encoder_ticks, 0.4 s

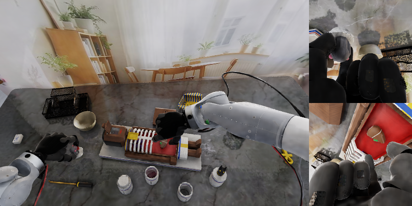R joints -25 -54 -4 -70 -77 -35 -30, 456 -49 86, -13 9 -99, -30 -95 -4, 37, tips -20 -126 218, -5 -166 203, -6 -114 116, 1 -118 100, 4 -112 83. L joints 73 -18 -27 -96 24 10 25, 423 293 66, 8 -56 -83, 99 13 0, 25, tips -13 151 194, -5 174 186, -14 134 98, -5 130 90, 3 129 80. Camera 93 -19 711, 66 1 -75, -1 -100 -2
1768,1429,1997,1246,1168,1652,1709,37,-20,-126,218,-5,-166,203,-6,-114,116,1,-118,100,4,-112,83,2879,1841,1740,958,2316,2164,2335,25,-13,151,194,-5,174,186,-14,134,98,-5,130,90,3,129,80

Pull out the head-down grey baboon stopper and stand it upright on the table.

1781,1421,1979,1238,1121,1658,1703,36,-20,-126,218,-5,-166,203,-6,-114,116,1,-118,100,4,-112,83,2863,1832,1744,981,2343,2159,2310,0,-13,151,194,-5,174,186,-14,134,98,-5,130,90,3,129,80
